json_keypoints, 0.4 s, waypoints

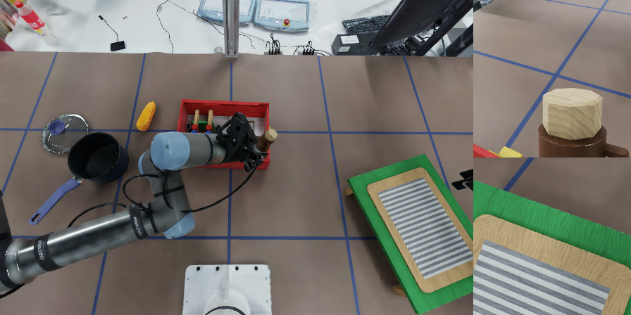R 337 -614 237, -2 13 -99, 61 -78 -12, 43. L 458 -98 175, 31 -69 -65, -91 -41 -1, 54. Camera 188 -20 788, 36 -1 -93, 0 -100 1
{"right": {"points": [339.7, -629.9, 356.2, 317.8, -589.4, 240.9, 356.7, -638.7, 233.6]}, "left": {"points": [420.1, -14.6, 252.7, 424.0, -112.8, 174.5, 491.8, -82.4, 174.9]}}

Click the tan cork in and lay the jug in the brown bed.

{"right": {"points": [266.7, -684.5, 371.7, 254.7, -645.2, 254.6, 273.4, -705.7, 249.6]}, "left": {"points": [420.0, -14.6, 252.6, 441.9, -104.8, 174.6, 473.6, -90.6, 174.8]}}
